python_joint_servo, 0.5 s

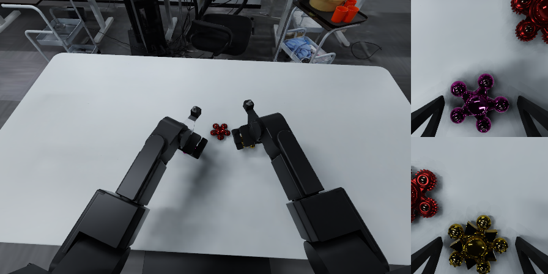R joints -12 8 18 -86 -11 1 75, 544 -136 17, 33 10 -94, 31 -95 1, 92. L joints 11 -5 -23 87 9 -7 -76, 520 73 16, 30 -17 -94, -49 -87 0, 91. Torso joints 55. Base. Camera 220 22 576, 50 -1 -86, 0 -100 1
right.servo_j([-0.211, 0.132, 0.313, -1.499, -0.185, 0.014, 1.312])
right.gripper.move(0.092)
left.servo_j([0.191, -0.079, -0.393, 1.524, 0.157, -0.128, -1.323])
left.gripper.move(0.091)
torso.move(0.055)
base.move(0.000, 0.000, 0.000)

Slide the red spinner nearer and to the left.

right.servo_j([-0.211, 0.132, 0.313, -1.528, -0.185, 0.009, 1.381])
left.servo_j([0.191, -0.080, -0.393, 1.562, 0.164, -0.124, -1.389])
left.gripper.move(0.092)
